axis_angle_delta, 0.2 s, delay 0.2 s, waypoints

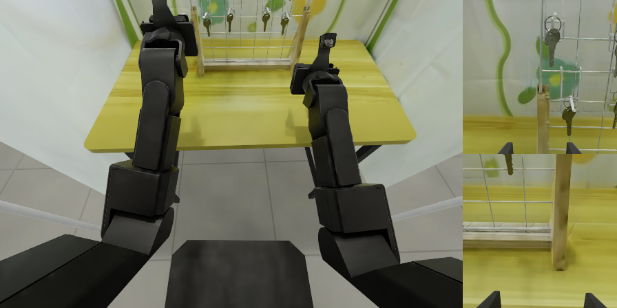R 689 -178 127, 97 0 -26, 0 -100 0, 48. L 695 150 250, 100 0 0, 0 -100 1, 29. Base. Camera 217 23 465, 50 1 -87, 1 -100 -1

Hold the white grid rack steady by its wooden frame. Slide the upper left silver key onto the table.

right position: 0.0 0.0 -0.1; rotation: 0.93 0.09 0.35 0.6; gripper: 4.8
left position: 0.0 0.0 0.0; gripper: 3.0
base: 1.9 0.0 -0.3
